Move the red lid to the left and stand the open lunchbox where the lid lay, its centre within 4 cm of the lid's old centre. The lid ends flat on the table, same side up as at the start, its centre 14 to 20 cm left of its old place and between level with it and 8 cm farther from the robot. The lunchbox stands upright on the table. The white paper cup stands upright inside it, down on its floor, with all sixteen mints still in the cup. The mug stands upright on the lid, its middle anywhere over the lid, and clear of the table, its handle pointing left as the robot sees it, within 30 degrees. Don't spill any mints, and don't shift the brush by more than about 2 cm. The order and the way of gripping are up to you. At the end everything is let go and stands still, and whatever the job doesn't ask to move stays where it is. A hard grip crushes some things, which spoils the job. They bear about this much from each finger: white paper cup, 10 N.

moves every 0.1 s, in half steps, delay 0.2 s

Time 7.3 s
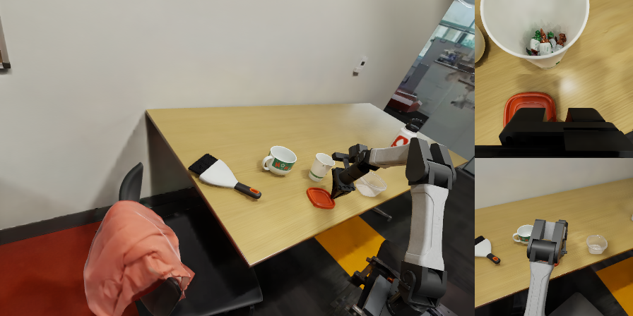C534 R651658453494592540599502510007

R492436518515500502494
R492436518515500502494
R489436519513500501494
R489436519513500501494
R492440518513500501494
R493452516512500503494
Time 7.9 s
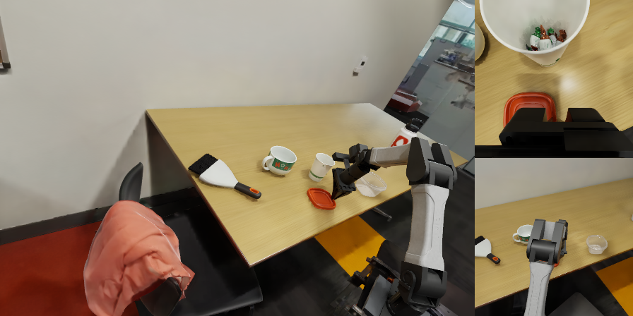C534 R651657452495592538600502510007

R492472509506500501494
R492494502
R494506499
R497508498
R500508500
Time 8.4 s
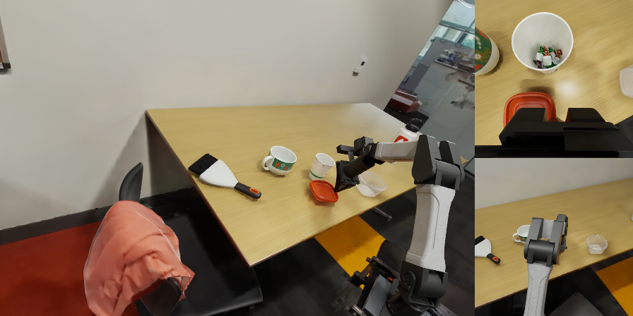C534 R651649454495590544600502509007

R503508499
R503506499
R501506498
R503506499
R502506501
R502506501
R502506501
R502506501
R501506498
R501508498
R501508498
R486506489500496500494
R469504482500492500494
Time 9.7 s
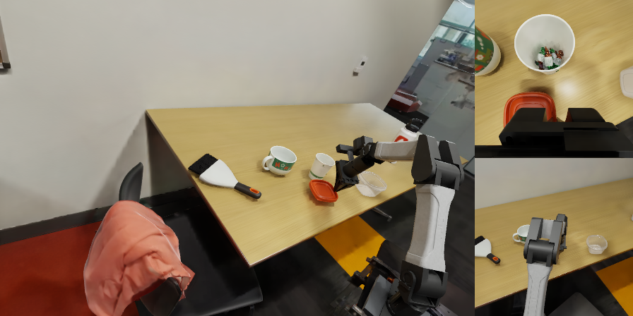C534 R650649455494590544600502509007

R436502462500484500494
R408500443498476499494
R381486430500468500494
R369464434506464501494
R372458438509464501494
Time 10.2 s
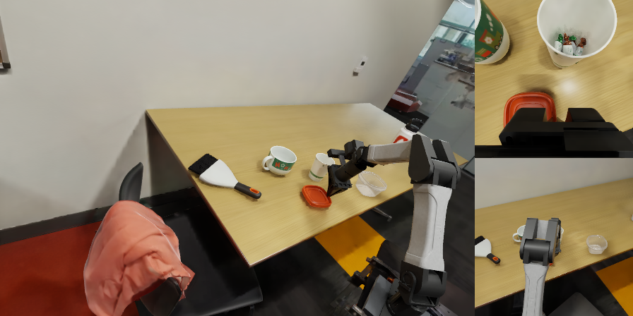C534 R641654449491591539598502517007

R378466439508464502494
R413496451506472501494
R446520461504478500494
R479524473503486502494
R495524481502490501494
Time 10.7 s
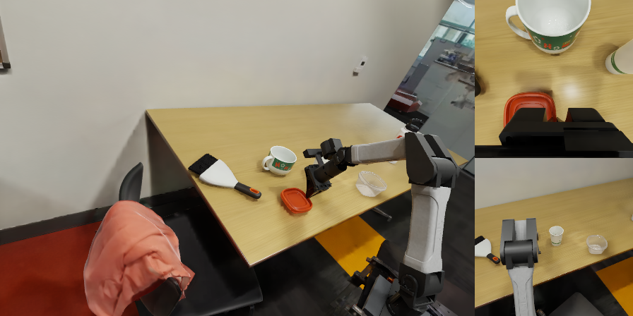C534 R615652439482590539592501539007

R501526482500494500494
R502530480497494501494
R504530477496494500494
R504528474494494499494
R504522474494494499494
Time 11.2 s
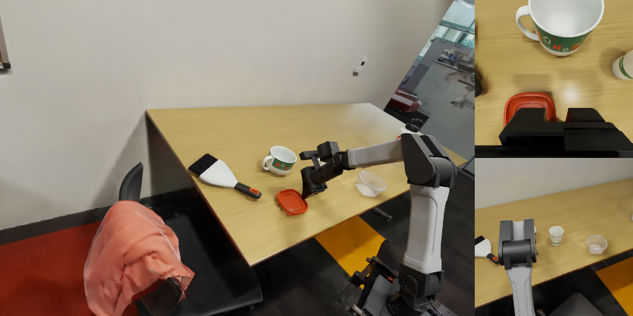C534 R613655439480589542591500542007

R504518477494496499494
R504518477496496500494
R504518477496496500494
R504514481496496500494
R501506491
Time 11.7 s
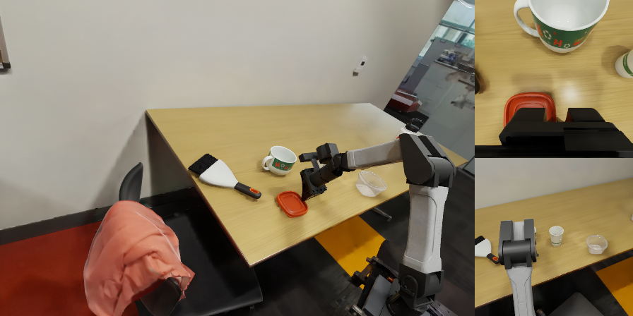C534 R613657437480589540591501542007

R500502496
R500502496
hold
hold
hold
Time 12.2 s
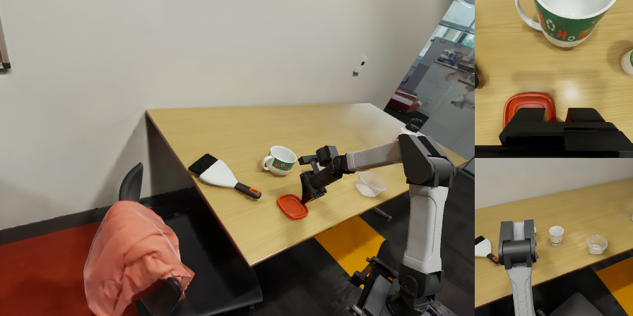C534 R614658436480590539590501544007

R500500500500500500514
R500498500500500500513
R500498500500500500512
hold
hold
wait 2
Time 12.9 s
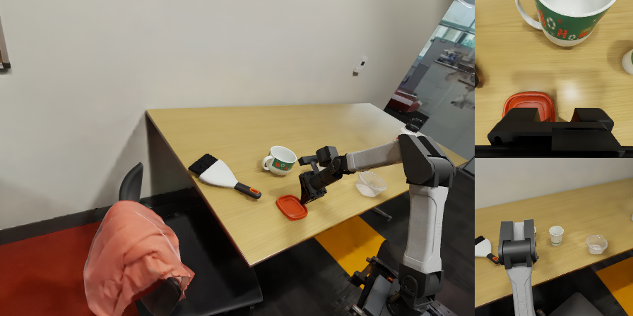C534 R614658436480590539590501544018

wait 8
R498474503502500501500
R498450508505502503500
R512422519510504503500
R523396535518508506500
R563392563525512508500
R599398584531516507500
R629418588531518507500
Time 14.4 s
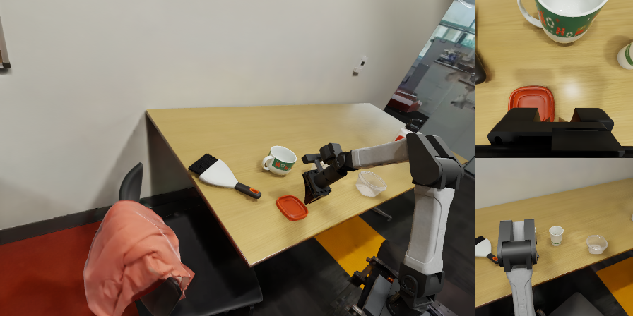C534 R616652434480591537590502543018

R637432586529516506500
R634442587529514506500
R631444589530512504500
R631454589528510503500
R631470580523510504500
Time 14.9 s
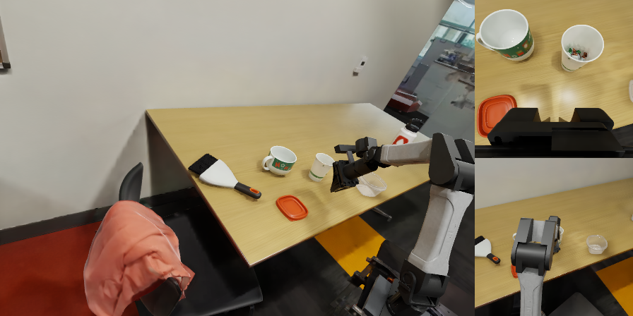C534 R644641447484584552596501528018

R630484575520510505500
R629484572520512505500
R613480567519510504500
R599476564519508504500
R572480552514504504500
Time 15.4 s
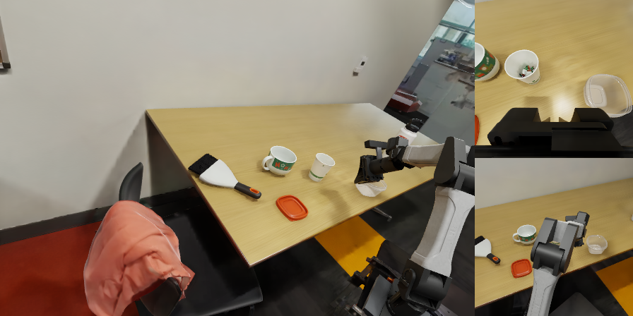C534 R673636460489575565599501516018

R552490538508502502500
R528500524
R514504515
R507504509
R508504510
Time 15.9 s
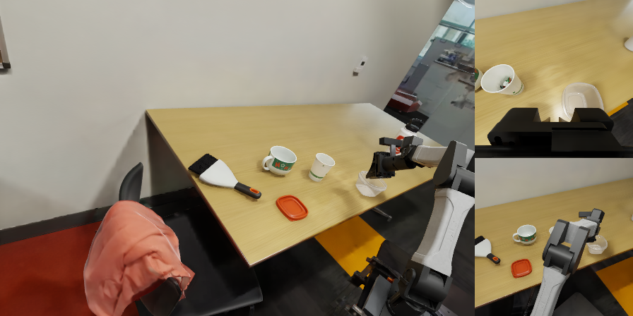C534 R685632467490570571599502512018

R508504510
R508504507
R506502501
R506500501
R503498502
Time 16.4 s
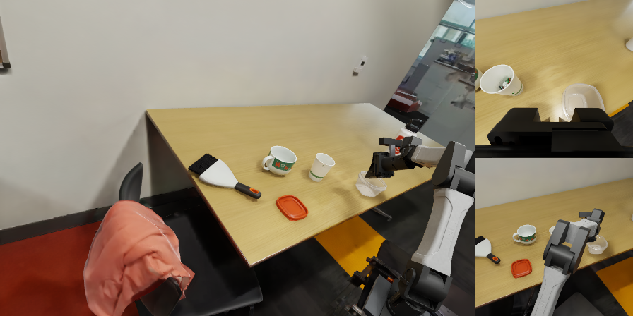C534 R685633468490570571599502513018

hold
hold
hold
R505504515500500500520
R510508529500500500520
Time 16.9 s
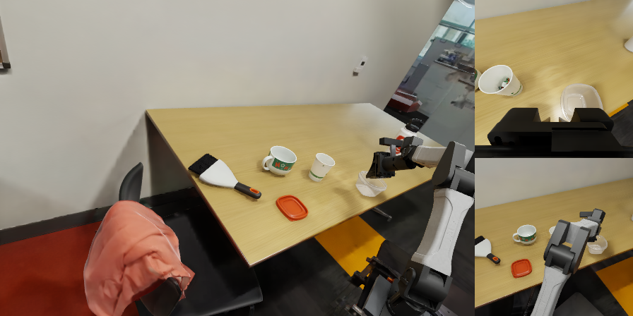C534 R686633469490570571599502512018

R518520552500500500509
R522532564
R518548555
R513558538
R505550519
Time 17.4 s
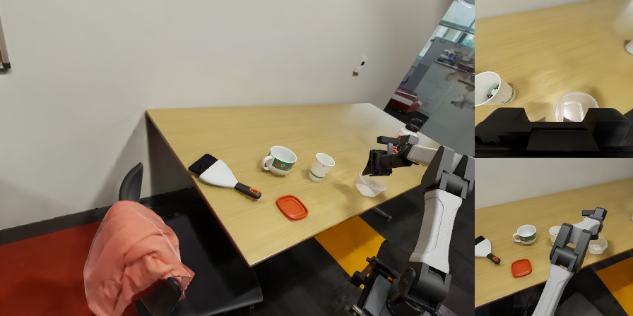C534 R690636478490570571599501512038

R503536514
R503518514
R504510516
R503502514
R502502508
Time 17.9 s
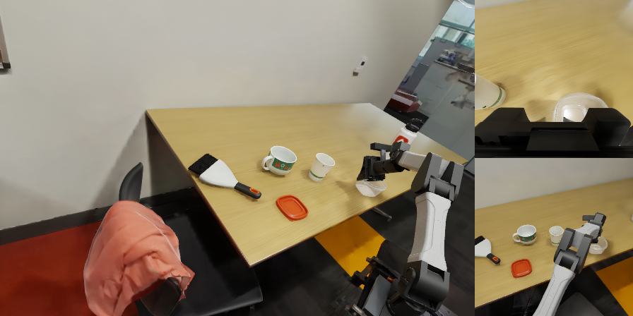C534 R691646481490571570599502512038

R501500505
R501498505
R501498505
R501500505
hold
hold
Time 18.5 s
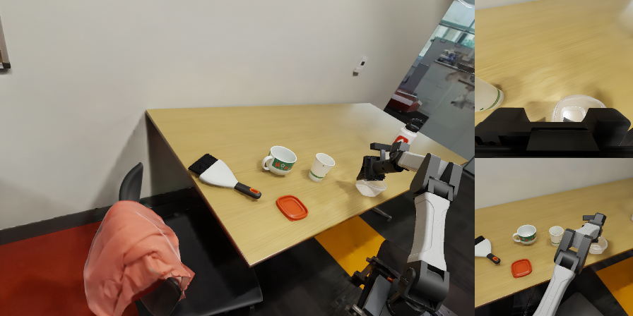C534 R691647482490570570599502512038

hold
hold
hold
R500498500502500501462
R500498500502500501462
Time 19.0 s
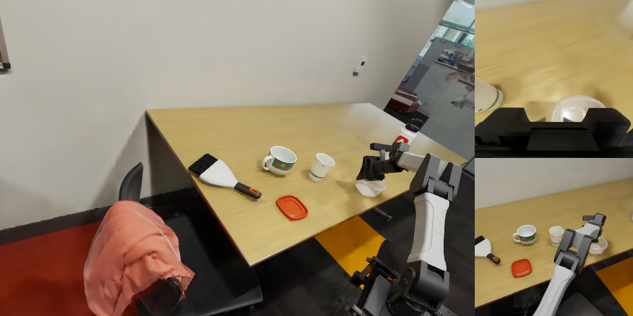C534 R691647482490570571599502512038

R499500497500500500477
R499502495497500501490
R499502495497500501490
R499502495499500502490
R499482497500500500490
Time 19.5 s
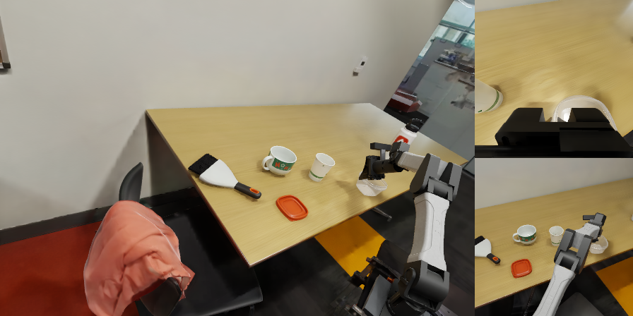C534 R691646483490569571599501513010

R500464500503500499490
R500450500502500501490
R499436497
R501426503503500502490
R505418508
R507422516510500499490
R507434516510500499490
R503446514510500499490
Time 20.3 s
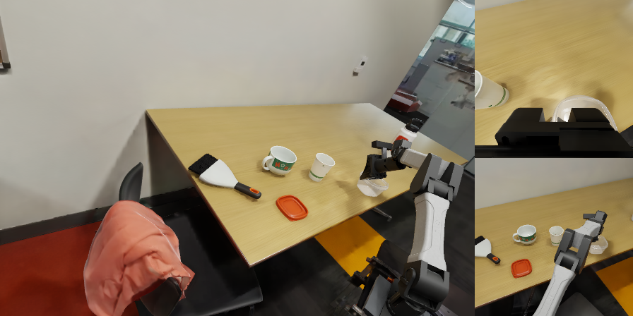C534 R690643481488573568599505513010

R503458511508502498490
R502464508505502499490
R502464508505502499490
R502464508508502498490
R503470507507502497490
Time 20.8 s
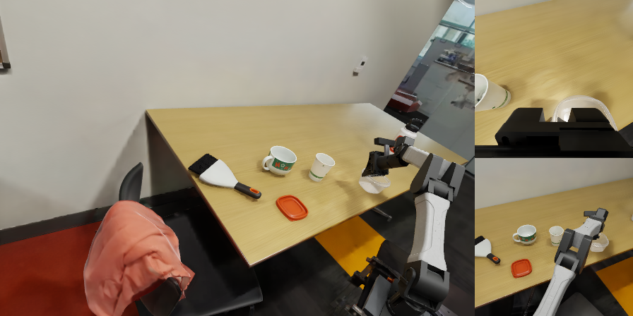C534 R691640482487572569599505513010

R501476503
R500480500
R500484500
R501490498
hold
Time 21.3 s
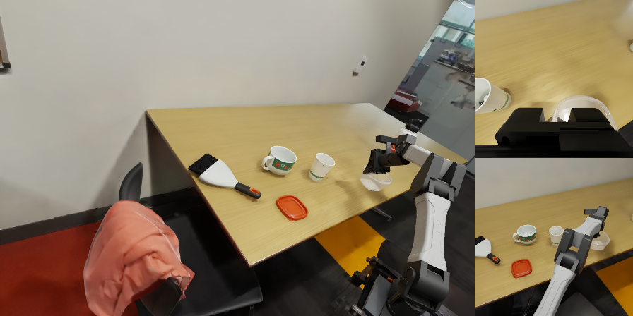C534 R691637483488570571599504513010

R499506497
R498510496
R498512496
R498510496
R498506499
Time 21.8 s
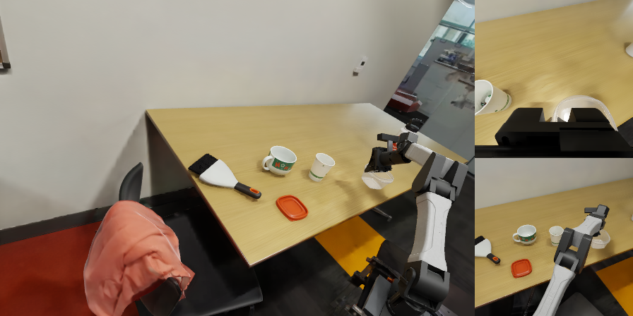C534 R691635483489569571599503512010

hold
hold
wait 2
R490500489
R477500480
R458498457
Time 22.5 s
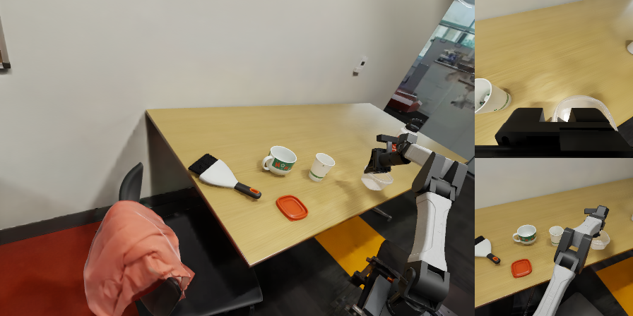C534 R691636482489570571599503512010

R443490447
R416488434
R397488427501498503490
R387494424
R384498424
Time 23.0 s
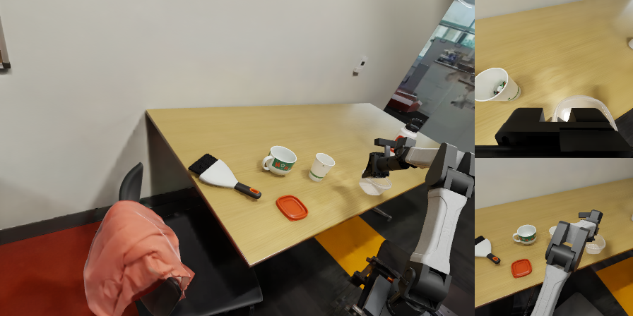C534 R682636471490569571599502512010

R381502434
R379502442
R374502458
R373502467
R374506481496506502490
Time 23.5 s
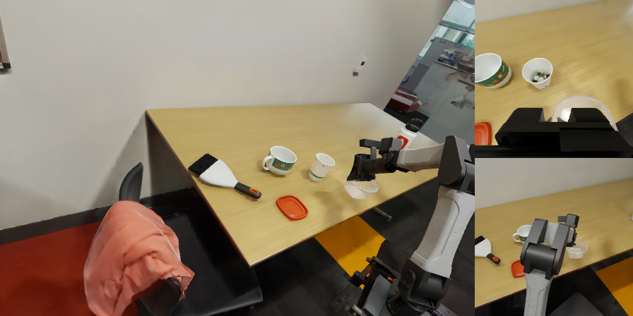C534 R657634457487569571599503514010

R375510486496506502490
R393526492497508501490
R407542491497508501490
R449558493496510500490
R480578490491508499490
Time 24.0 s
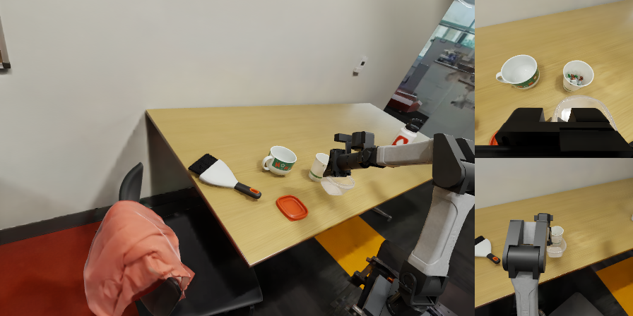C534 R629634453485568572598504517010

R500588488488508497490
R506590485484506495490
R505582487486504496490
R505572491488502497490
R503562490488500497490
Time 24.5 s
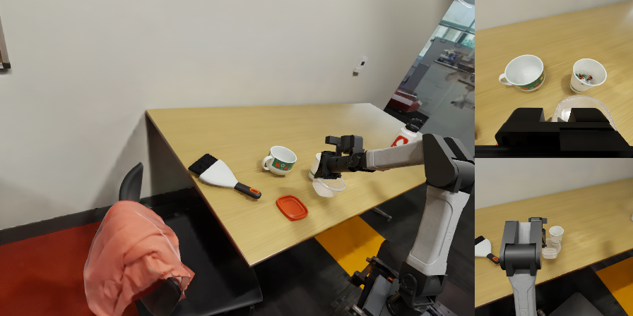C534 R624639453487566574599504514010

R503558488488500497490
R503552488489500498490
R503552488489500498490
R503552488488500497490
R502550489488500497490
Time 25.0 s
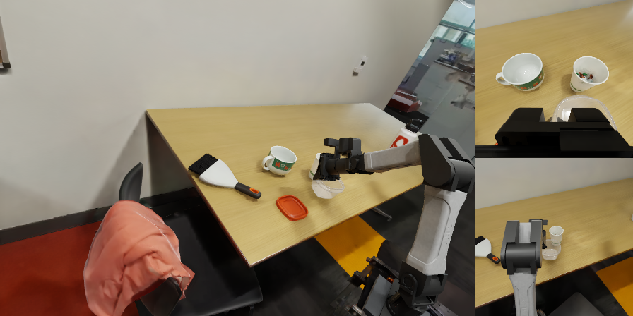C534 R624641454487566574599504513010

R502542492489500498490
R502522497
R500504500
R499504502
hold
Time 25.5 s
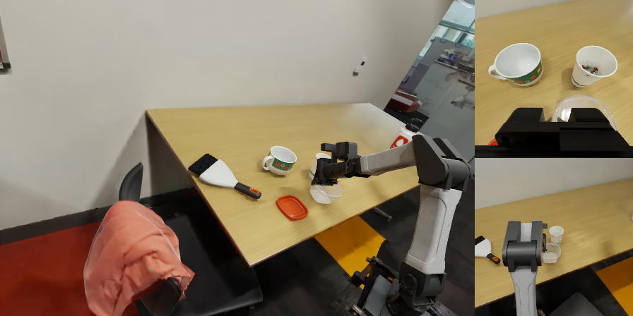C534 R624646452488569571599504513010

hold
hold
hold
hold
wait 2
R499502497500500500528
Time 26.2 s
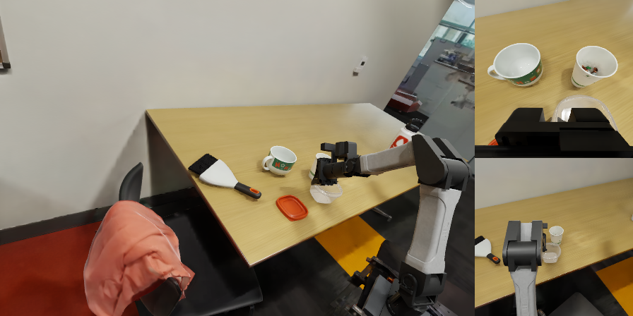C534 R624646453488569571599504513010

R499502497500500500528
R501502498500500500525
R500492500
R499488502
R499488502
R499488502
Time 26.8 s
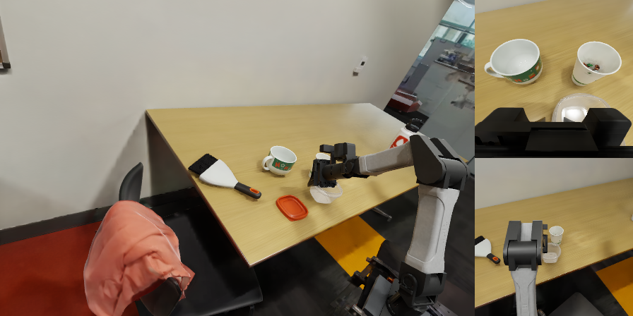C534 R624648452488571570599504513038

R499488502
R499488502
R499490502
R501490503
R501490503
R500490500
R500492500
R500492500
R500496500
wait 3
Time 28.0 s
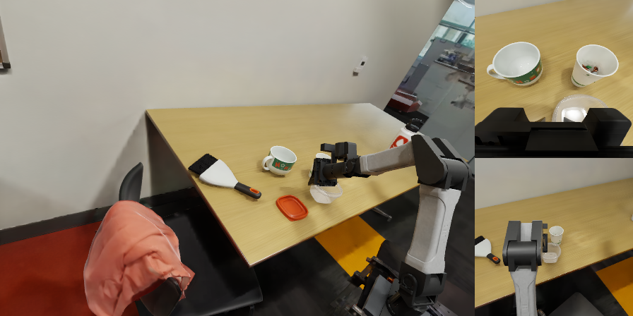C534 R624647453488570571599504513038

R499476506503500499500
R498450511
R498418520507502497500
R496390535511502493500
R511376579520508477500
R526376609527514462500
R540412617528514454500
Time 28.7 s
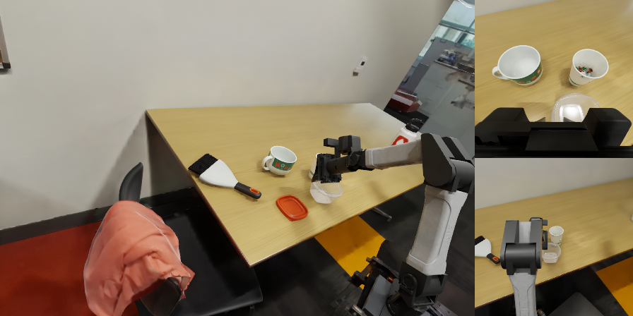C534 R625638452491572569599502511038

R552464608518516450500
R553526576502514454500
R546552555492512463500
R532542533490506473500
R519522523496502484500
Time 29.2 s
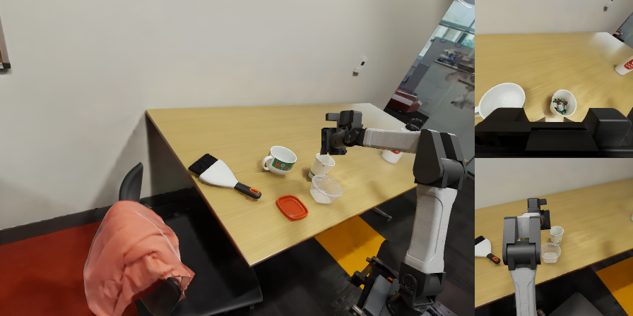C534 R630621472512558581598479501038

R509510517498500487500
R505512515498500492500
R505514515498500492500
R503514514497500493500
R501518510496500495500
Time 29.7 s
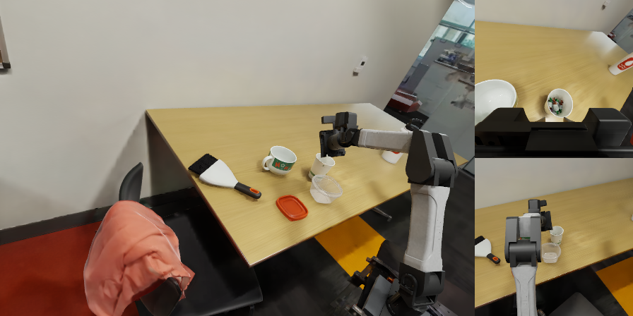C534 R632623474517558579596472499038

R502518504
R502514501
R500504500
hold
hold
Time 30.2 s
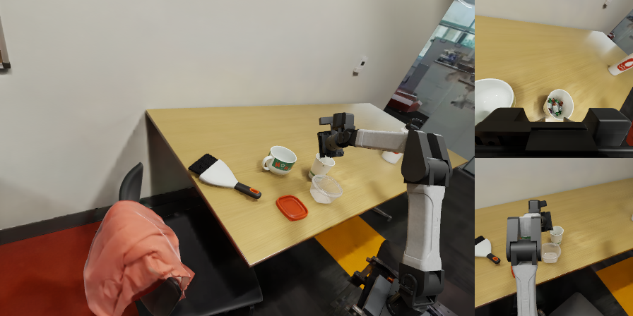C534 R632625475519559578595470500038

hold
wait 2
R496502514
R494506529
R492520553
R490538564
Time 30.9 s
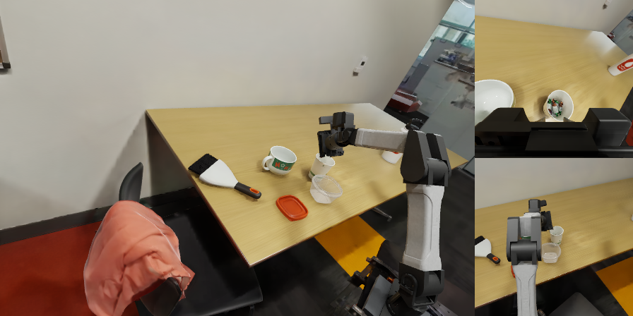C534 R632625477519559579595470500038

R495554551
R500564535
R503552518
R506536517
R507520516
